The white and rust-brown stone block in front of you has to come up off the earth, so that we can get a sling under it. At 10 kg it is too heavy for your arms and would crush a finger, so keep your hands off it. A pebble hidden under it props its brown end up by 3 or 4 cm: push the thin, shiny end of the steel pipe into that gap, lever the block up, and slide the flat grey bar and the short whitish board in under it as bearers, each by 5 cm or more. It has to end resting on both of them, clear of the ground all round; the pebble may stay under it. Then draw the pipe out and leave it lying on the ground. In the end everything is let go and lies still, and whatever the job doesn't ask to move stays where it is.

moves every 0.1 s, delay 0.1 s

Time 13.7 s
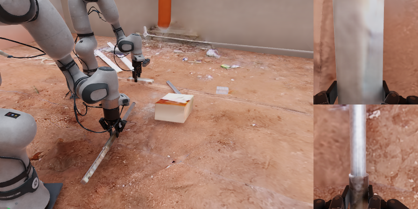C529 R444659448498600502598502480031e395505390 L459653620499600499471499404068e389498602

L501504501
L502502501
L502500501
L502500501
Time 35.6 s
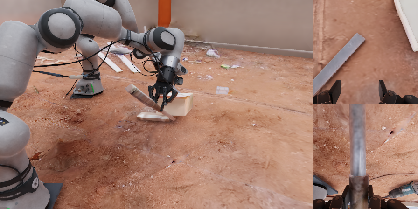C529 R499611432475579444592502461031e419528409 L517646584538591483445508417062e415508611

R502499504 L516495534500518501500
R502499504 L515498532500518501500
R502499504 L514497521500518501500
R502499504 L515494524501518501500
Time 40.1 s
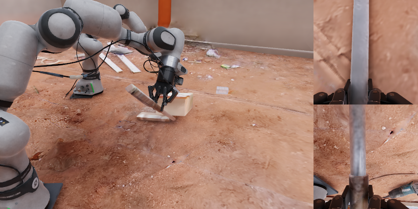C529 R499611432475579444592502461031e419528409 L531667613518593468405508469028e426536645

R502499504 L499502501500500501472
R502499504 L499502500500500500472
R502499504 L499502500
R502499504 L499502501
R502499504 L499502501
R502499504 L499502500
R502499504 L499488500
R502499504 L499474501
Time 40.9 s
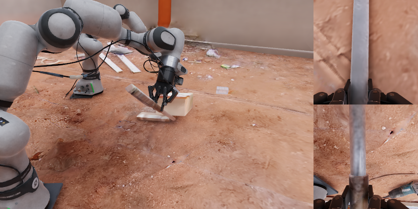C529 R499611432475579444592502461031e419528409 L531667613517593468405507470028e426536645

R502499504 L500462501
R502499504 L500459501
R502499504 L500478499
R502499504 L501493499
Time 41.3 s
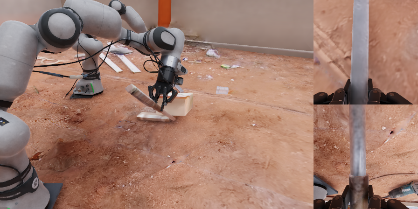C529 R499611432475579444592502461031e419528409 L531655613517593468405507470028e421529643

R502499504
R502499504 L503497500
R502499504 L504495500
R502499504 L503496500
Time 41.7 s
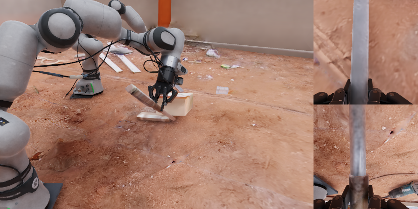C529 R499611432475579444592502461031e419528409 L530655613517593468405507470028e421529644

R502499504 L502497500
R502499504
R502499504
R502499504
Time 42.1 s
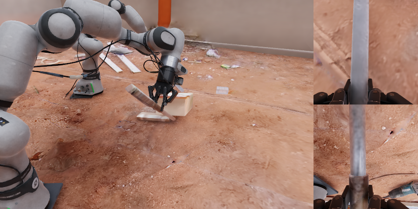C529 R499611432475579444592502461031e419528409 L531654613518593468405507470028e420528643

R502499504
R502499504
R502499504 L485498500503492501490
R502499504 L470496500506485501490
R502499504 L474496499506489500490
R502499504 L477496499504489499490
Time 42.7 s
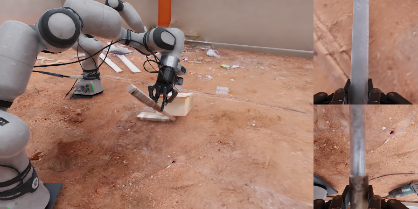C529 R499611432475579444592502461031e419528409 L524653613520595475409508459028e417522638

R502499504 L476498502504485500490
R502499504 L477499502505490500490
R502499504 L476495498505489500490
R502499504 L477495500505484499490
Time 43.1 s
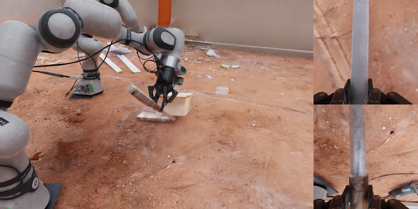C529 R499611432475579444592502461031e419528409 L514651613523596484418510444028e412512627

R502499504 L477499502505490499490
R502499504 L477496499505490500490
R502499504 L476496500505484500490
R502499504 L477497502505490500490
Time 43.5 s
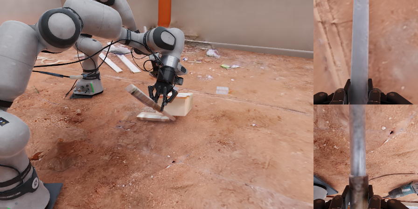C529 R499611432475579444592502461031e419528409 L504650614524597495430514430028e409507616

R502499504 L478496496505490499490
R502499504 L477498499505484500490
R502499504 L468497495508482500490
R502499504 L470494489508482499490
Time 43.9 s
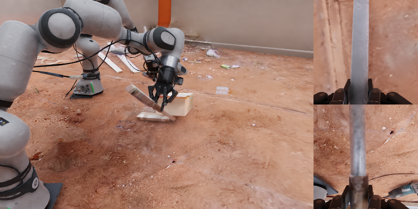C529 R499611432475579444592502461031e419528409 L493649613523597507445519419028e403502606

R501499504 L472498487506484499490
R501499504 L471500484504486499490
R502499504 L481500488502493500490
R502499504 L486500484499498499490
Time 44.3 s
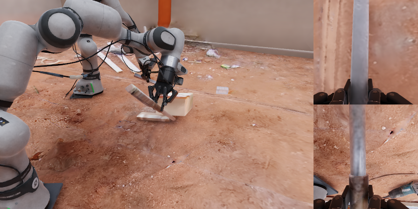C529 R499611432475579444592502461031e419528409 L481649607521596519464526410028e396499598

R501499504 L486502478496499498490
R502499504 L478504468496500498490
R501499504 L485501479
R502499504 L492501479498499498490
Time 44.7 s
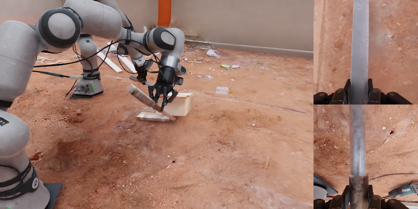C529 R499611432475579444592502461031e419528409 L474650598522596516465523409028e392498595

R502499504 L492505473496499498490
R502499504 L488507463496500498490
R501499504 L492504475
R501499504 L495503478498500499490
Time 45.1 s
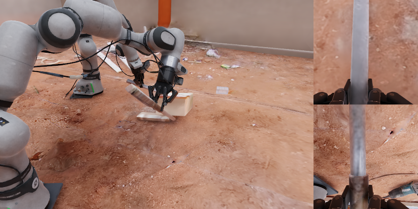C529 R499611432475579444592502461031e419528409 L470651586524596512467520408028e391498593

R501499504 L493505473496500499490
R501499504 L489507463495500498490
R501499504 L492504475497499499490
R501499504 L495503478498499499490
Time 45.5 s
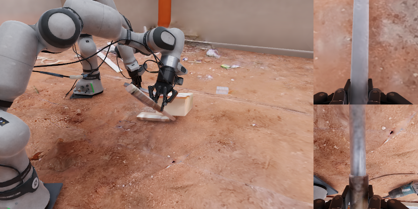C529 R499611432475579444592502461031e419528409 L466653575526596508468516407028e393499592

R501499504 L492505473497500499490
R502499504 L489507462496500498490
R501499504 L494504474497500498490
R501499504 L495503478498500498490
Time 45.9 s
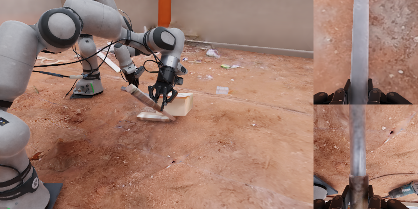C529 R499611432475579444592502461031e419528409 L463655564528596504469513406028e396499591

R502499504 L491505473497499499490
R501499504 L488507463496500499490
R501499504 L495504476
R501499504 L496504480497500499490
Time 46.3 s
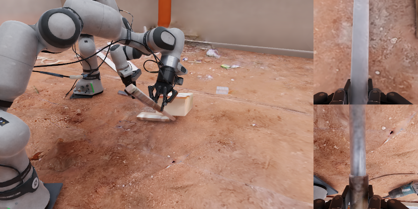C529 R499611432475579444592502461031e419528409 L459657552529596501469510405028e400500590

R502499504 L493506474496499499490
R502499504 L492506471497500499490
R501499504 L499508473498500497490
R501499504 L504512477497500497490
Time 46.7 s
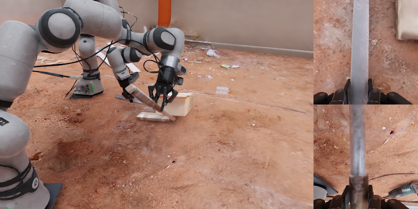C529 R499611432475579444592502461031e419528409 L457659542531595498470507405028e405502590

R502499504 L510517476497501497490
R501499504 L515517478498501497490
R501499504 L519511484497500497490
R501499504 L518508488497500497490
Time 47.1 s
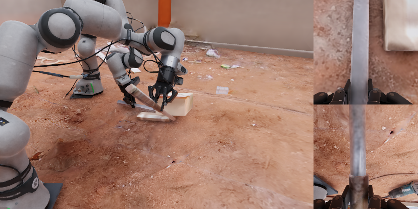C529 R499611432475579444592502461031e419528409 L461665534535593495470506405028e417508590

R501499504 L520505491497500498490
R501499504 L520504492497500498490
R501499504 L521504492497500498490
R502499504 L521504493497500498490
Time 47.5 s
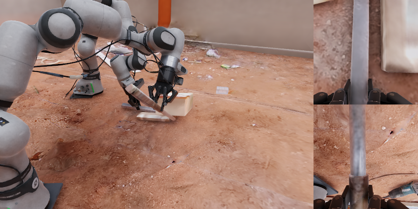C529 R499611432475579444592502461031e419528409 L470666530538592491471503404028e424512592

R501499504 L522503492497499499490
R501499504 L523502493497498500490
R501499504 L523502493498498500490
R501499504 L523502493498498500490
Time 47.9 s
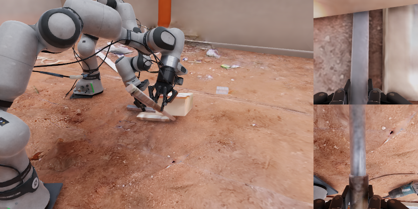C529 R499611432475579444592502461031e419528409 L479667528540591489474500404028e429516593

R501499504 L523502493498497500490
R501499504 L523502494498497500490
R501499504 L521502495498498500490
R501499504 L519502496498498500490
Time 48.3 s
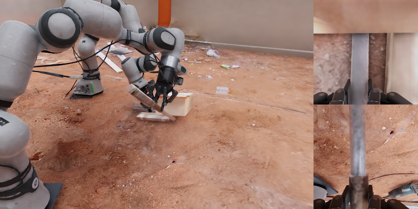C529 R499611432475579444592502461031e419528409 L489667525541590489478498402028e433519594

R501499504 L509502497
R501499504 L508502497499499501490
R501499504 L509501497499498501490
R501499504 L513501498
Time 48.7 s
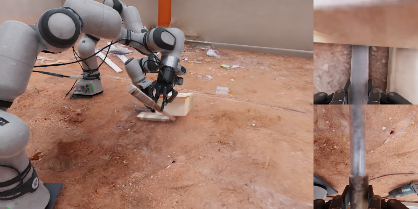C529 R499611432475579444592502461031e419528409 L494668525541590489481496402028e435522595

R501499504 L506502499
R501499504 L503502498499499500490
R501499504 L504501498
R501499504 L507501498499499500490
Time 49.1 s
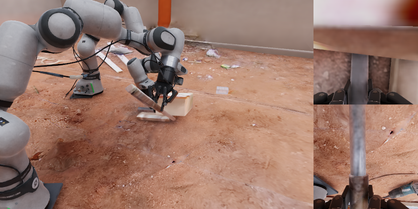C529 R499611432475579444592502461031e419528409 L497668524541590489483495402028e437523595

R501499504 L507502498
R501499504 L507502498500499500490
R501499504 L504501498
R501499504 L502501499
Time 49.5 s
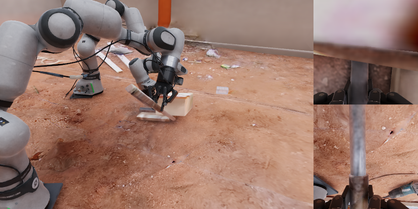C529 R499611432475579444592502461031e419528409 L500668524542590489485495401028e438524595

R501499504
R501499504
R501499504
R501499504
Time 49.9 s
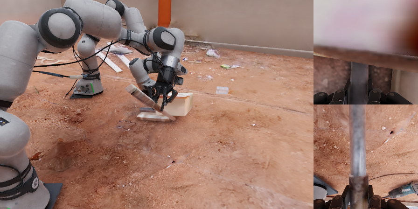C529 R499611432475579444592502461031e419528409 L501668524542590489485495401028e438524595

R501499504
R501499504
R501499504
R501499504 L500501502
R501499504 L502501505
R501499504 L502502508
R501499504 L503502509
R501499504 L502501508
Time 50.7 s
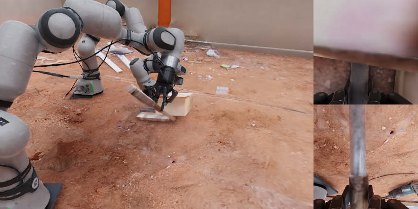C529 R499611432475579444592502461031e419528409 L501669525542590489485495401028e438524595

R501499504 L502501508
R501499504 L503501508
R501499504 L504501510
R501499504 L504501511
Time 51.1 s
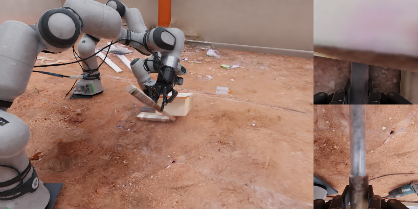C529 R499611432475579444592502461031e419528409 L502669527541590488484495401028e438525596

R502499504 L500500500
R501499504 L500500500500500500490
R501499504
R501499504
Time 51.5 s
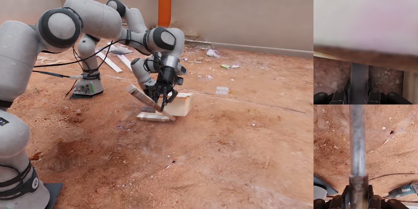C529 R499611432475579444592502461031e419528409 L502669528542590488484495401028e438525597

R501499504
R501499504
R501499504
R501499504 L500501502500498500490
R501499504 L501501502500495500490
R501499504 L501501502500494500490
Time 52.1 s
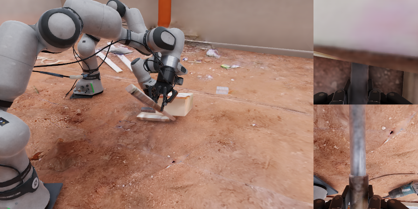C529 R499611432475579444592502461031e419528409 L502669528541590488486494401028e438525597

R501499504 L501502502501494500490
R501499504 L500502502501496500490
R501499504 L500501502
R501499504 L500500500500500500490
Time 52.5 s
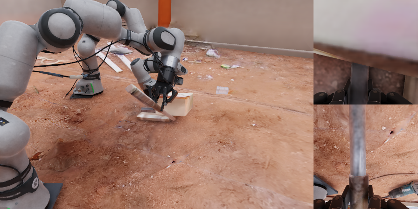C529 R499611432475579444592502461031e419528409 L503669528542590491491494401028e438525596

R501499504
R501499504
R501499504
R501499504 L500500500500500500519
R501499504 L500500500500500500520
R501499504 L500500500500500500520
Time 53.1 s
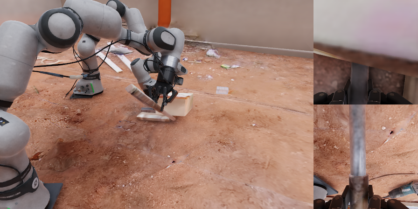C529 R499611432475579444592502461031e419528409 L503669528542590491491494401032e438525596

R501499504 L499500499500500500512
R501499504
R501499504
R501499504
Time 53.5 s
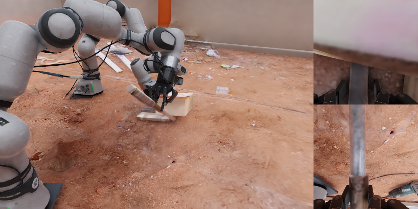C529 R499611432475579444592502461031e419528409 L503669528542590491491494401048e438525596

R501499504
R502499504
R501499504
R501499504
R501499504
R501499504 L491484503500500500540
R501499504 L481468506500500500540
R501499504 L476456510501501498538
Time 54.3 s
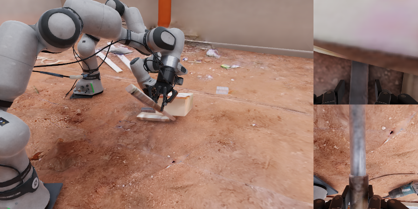C529 R499611432475579444592502461031e419528409 L500666528542590491491494401056e435522596

R501499504 L477459512501502496529
R501499504 L477464512500503496520
R501499504 L478463513500503496511
R501499504 L478461513500502496500
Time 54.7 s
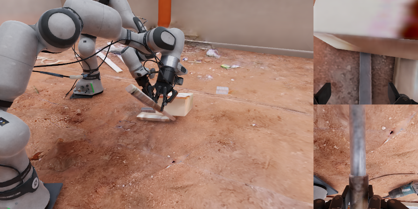C529 R499611432475579444592502461031e419528409 L491649533547588490487496401089e415507593

R501499504 L477462511500502496500
R501499504 L486479507
R501499504 L496495503
R501499504 L502505499
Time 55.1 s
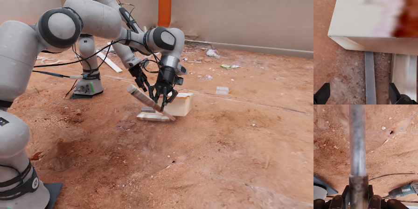C529 R499611432475579444592502461031e419528409 L484636537551585489485497401090e394499588

R501499504 L502502499
R501499504
R501499504
R501499504
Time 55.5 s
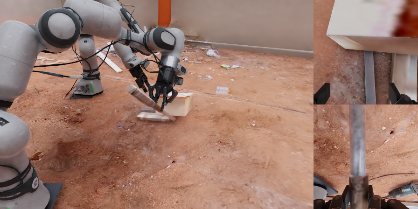C529 R499611432475579444592502461031e419528409 L484637537551586489485496401090e396500588

R501499504
R501499504
R500502501502499499490
R499506498504499499490
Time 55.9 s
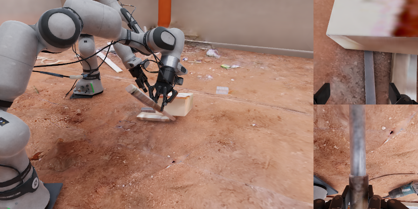C529 R499611432475579444592502461031e419527409 L484637537550586489485496401090e396500588

R497510494505499498490
R496512493505499497490
R495513493506499497490
R495514491506500497490
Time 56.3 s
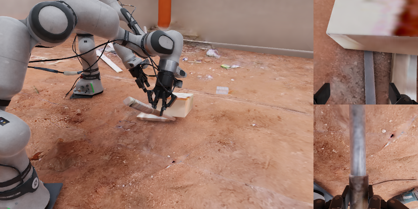C529 R498616428477583450592502462031e416522405 L484637537550586489485496401090e396500588

R495516491506500497490
R495516491506500497490
R496516491506499497490
R496516492506499498490
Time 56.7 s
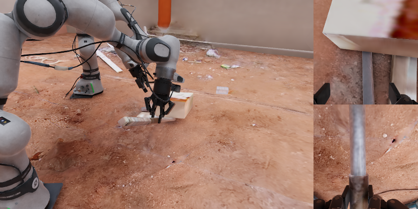C529 R496623424481589458592502462031e413516399 L484637537550586489485496401090e396500588

R496516492506499498490
R495516493506500498490
R496517493506500497490
R496517493506500497490
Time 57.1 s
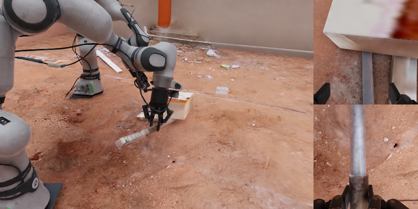C529 R495631421484593466592502462031e411512394 L484637537550586489485496401090e396500588

R496518493506499498490
R496519492506499498490
R497519493506500498490
R497519494506500498490
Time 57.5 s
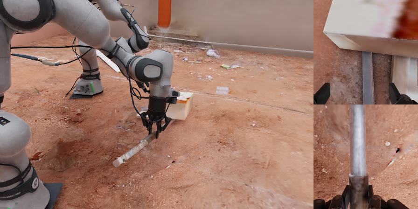C529 R494638418487596474593502462031e410510391 L484637537550586489485496401090e396500588

R496522494507500498490
R497527493508500497490
R497529494509500496490
R497525495508499497490
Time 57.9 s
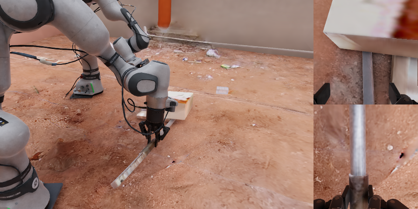C529 R492648415491598485593502462031e411510389 L484637537550586489485496401090e396500588

R498520498506499498490
R499514499504500499490
R501511499503500498490e507502497
R500510499503500499490e506501496
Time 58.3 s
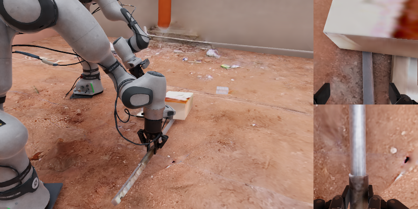C529 R492656414494600492593502463031e413510389 L484637537550586489485496401090e396500588

R500509499503500499490
R499508499503500499490
R499508501503500499490
R499508499502500499490
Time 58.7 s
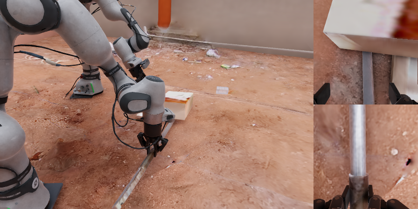C529 R492660414496600496593502463031e415511389 L484637537550586489485496401090e396500588

R500507499502500499490
R500505500
R499503500
hold
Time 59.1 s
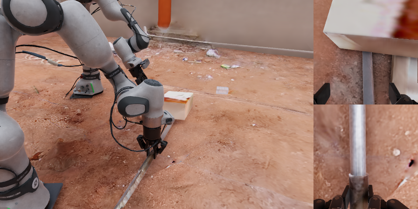C529 R491662413497600498593502463031e415512389 L484637537550586489485496401090e396500588

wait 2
R489496508500506500490
R478492516499512501490
R472489520498513501490
R476490517497511501490
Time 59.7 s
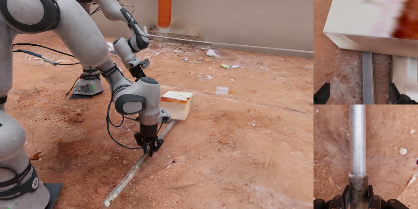C529 R486660418496600498588503452031e413510389 L484637537550586489485496401090e396500588

R489493512498508500490
R495495513498506501490
R501496515499504501490
R504497516
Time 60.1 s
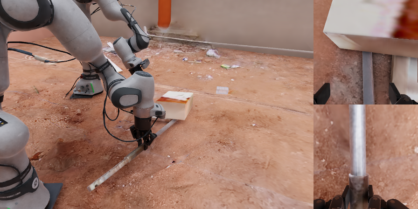C529 R481657425495600497582503443031e409509389 L484637537550586489485496401090e396500588

R505499514499502500490
R503500512
R502499510
R501499505
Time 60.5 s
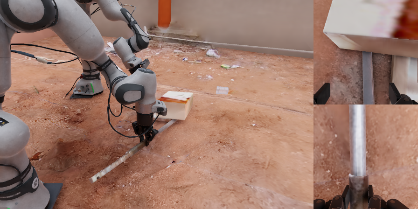C529 R483657430494600496581502441031e409510392 L484637537550586489485496401090e396500588

R501499504
R501499506499501500490
R502499508
R502499508499501501490
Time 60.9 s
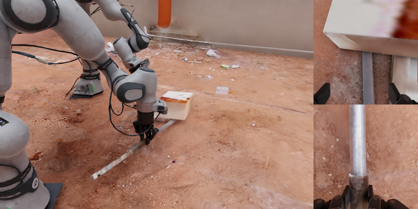C529 R483657432494600496580502440031e410511393 L484637537550586489485496401090e396500588

R502499506
R501500503
hold
hold
